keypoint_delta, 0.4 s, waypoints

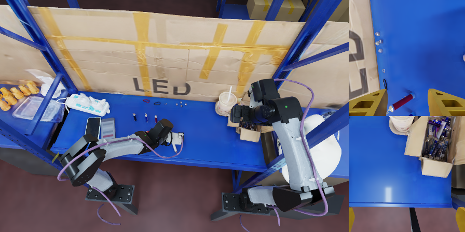R 307 654 410, 2 90 44, 100 1 -8, 93. L -10 860 461, 34 67 66, -11 73 -68, 34. Camera 967, 2 85 53, 100 -2 0

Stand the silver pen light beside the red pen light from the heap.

R500500500496500500505500499 L540475494443526471497554453
